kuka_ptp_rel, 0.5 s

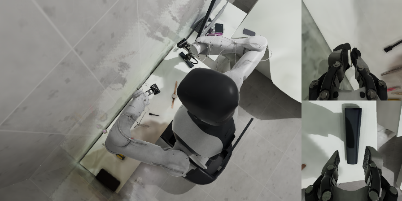R joints -10 3 -5 -117 5 37 54, 311 -426 57, 17 -4 -98, -23 -97 0, 52. L joints -24 -70 38 -105 22 -19 -34, 361 30 78, 8 -25 -97, -93 32 -16, 2. Camera 144 247 1383, 13 -17 -98, -78 -62 0

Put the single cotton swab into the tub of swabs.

R: GRIP(52.3)
L: PTP_REL {A1 0.63, A2 21.11, A3 0.27, A4 -13.29, A5 3.03, A6 11.33, A7 2.56}
L: GRIP(0.0)
